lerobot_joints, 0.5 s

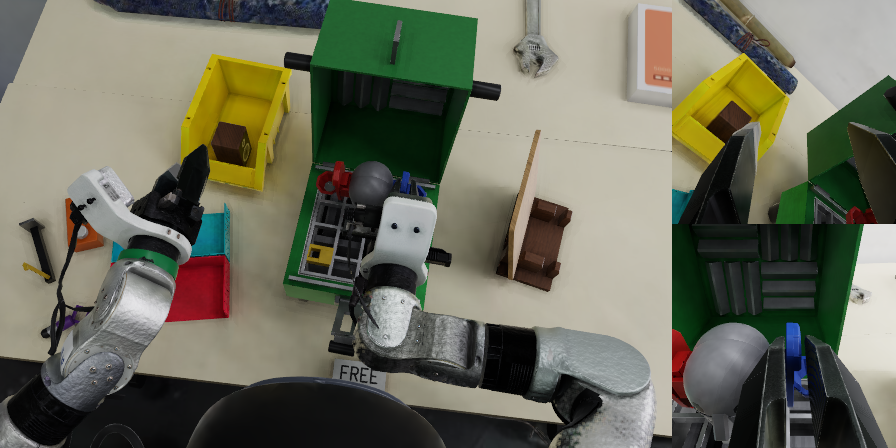R joints -68 -41 75 -23 70 -8 -88, 355 -49 163, 99 -7 -14, -8 -100 -2, 7. L joints -18 57 -12 -35 -97 -11 46, 348 187 194, 99 -2 -16, 10 -70 70, 47. Camera 81 -3 683, 40 4 -92, 11 -99 0
{"right_j1.pos": -68.1, "right_j2.pos": -41.1, "right_j3.pos": 74.9, "right_j4.pos": -23.1, "right_j5.pos": 70.4, "right_j6.pos": -7.9, "right_j7.pos": -87.9, "right_grip.pos": 9, "left_j1.pos": -18.0, "left_j2.pos": 56.8, "left_j3.pos": -12.3, "left_j4.pos": -34.9, "left_j5.pos": -96.9, "left_j6.pos": -11.0, "left_j7.pos": 46.4, "left_grip.pos": 58}

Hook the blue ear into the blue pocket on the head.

{"right_j1.pos": -66.3, "right_j2.pos": -40.5, "right_j3.pos": 74.3, "right_j4.pos": -22.1, "right_j5.pos": 68.3, "right_j6.pos": -7.7, "right_j7.pos": -86.8, "right_grip.pos": 0, "left_j1.pos": -18.0, "left_j2.pos": 56.8, "left_j3.pos": -12.3, "left_j4.pos": -35.0, "left_j5.pos": -96.9, "left_j6.pos": -11.0, "left_j7.pos": 46.4, "left_grip.pos": 58}
